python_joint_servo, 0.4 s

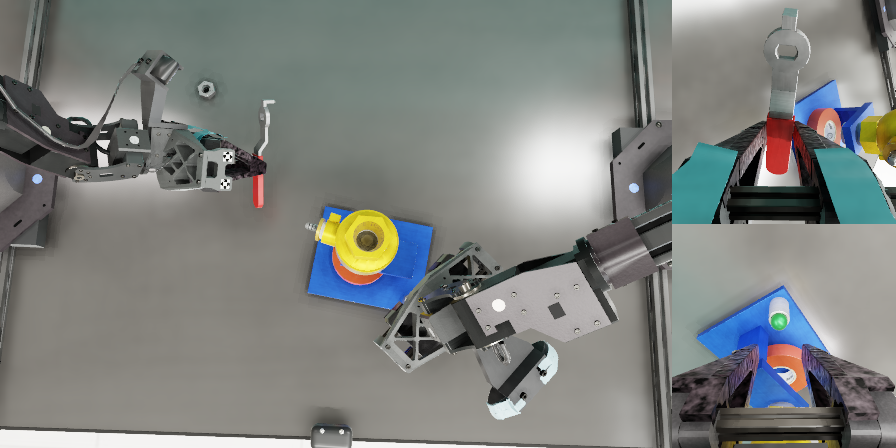R joints 26 13 15 -9 59 -106, -155 -104 88, 10 10 -99, -74 67 0, 34. L joints -4 -2 63 -23 -30 -51, 10 104 86, 13 -84 -53, -36 -54 76, 19. Camera -194 5 811, 18 -1 -98, 3 -100 1
right.servo_j([0.461, 0.231, 0.270, -0.158, 1.029, -1.857])
right.gripper.move(0.034)
left.servo_j([-0.066, -0.030, 1.092, -0.393, -0.526, -0.889])
left.gripper.move(0.019)

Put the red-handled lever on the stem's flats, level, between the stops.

right.gripper.move(0.033)
left.servo_j([-0.136, 0.065, 1.142, -0.073, -0.902, -1.209])
left.gripper.move(0.007)
